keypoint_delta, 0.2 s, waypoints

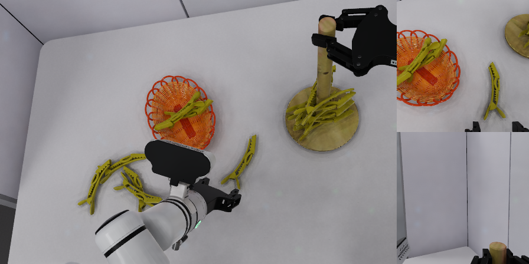R 42 541 322, -91 9 42, 42 0 91, 22. L -149 812 184, 16 90 40, 92 1 -40, 52. Camera 863, -21 92 34, 97 22 0

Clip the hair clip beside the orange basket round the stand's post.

R500500500509500520491500481 L513517509497500502505500497
